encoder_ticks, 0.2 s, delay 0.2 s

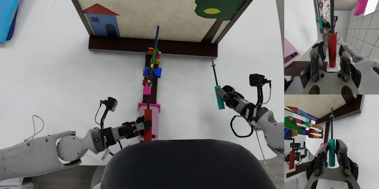R joints -90 -10 52 -109 18 -11 0, 367 -249 155, 64 60 -48, 11 -69 -71, 21. L joints 47 -30 8 -115 -34 -34 3, 239 13 247, 32 -95 -2, 3 -1 100, 45. Camera 193 31 1072, 17 0 -99, 1 -100 0
1027,1933,2639,803,2252,1917,2051,21,2580,1701,2137,742,1662,1667,2086,45

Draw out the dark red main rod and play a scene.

1027,1933,2639,803,2252,1917,2051,0,2578,1696,2135,743,1658,1672,2086,0
